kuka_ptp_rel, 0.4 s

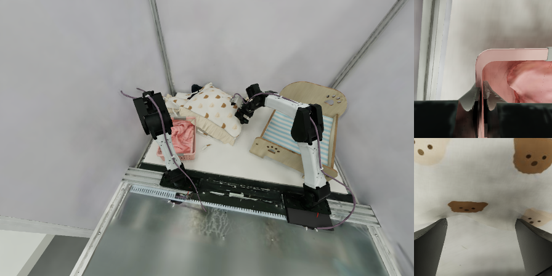R joints 33 134 117 -41 -9 -45, 477 -1 86, 36 41 -84, 93 -24 28, 84. L joints 35 101 66 -24 15 18, 343 506 69, 53 6 -84, 21 -97 7, 3. Camera -241 126 734, 61 10 -79, 16 -99 0

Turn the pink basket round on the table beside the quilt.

R: PTP_REL {A1 0.45, A2 5.38, A3 7.50, A4 1.26, A5 -5.43, A6 -1.17}
L: PTP_REL {A1 2.22, A2 -4.06, A3 -4.97, A4 3.12, A5 -3.24, A6 -5.64}
L: GRIP(31.9)
